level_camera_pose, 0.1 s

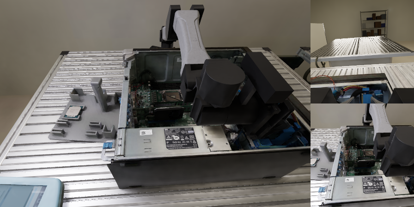R 276 273 212, 100 0 5, 5 6 -100, 30. Camera 451, 1 73 69, 100 -2 0
R569568303600500505505506400030

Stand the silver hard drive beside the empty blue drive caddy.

R569563304600500504504506400030
